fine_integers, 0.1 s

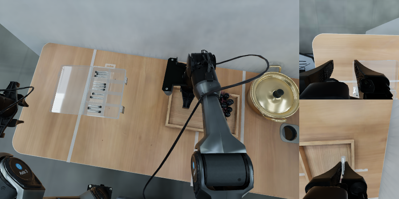R 408 -76 69, 2 0 -100, 100 -5 2, 8. L 224 446 107, 3 3 -100, 100 6 3, 49. Camera 165 8 750, 27 5 -96, 18 -98 0
40848,-7644,6861,22652,21626,239,822,22377,44562,10658,-21538,-22800,-686,4945

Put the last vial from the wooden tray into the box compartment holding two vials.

39889,-3494,7129,22353,21787,580,144,22392,44559,10640,-21545,-22806,-686,5022
